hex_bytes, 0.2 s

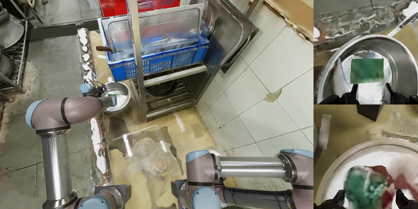R 479 1180 20, 0 100 0, -49 0 87, 87. L -447 1087 617, 2 94 34, 4 -34 94, 49. Camera 1427, 3 89 45, 100 -3 0

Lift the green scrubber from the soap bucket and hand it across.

80180081180080080000280080080080080080071F
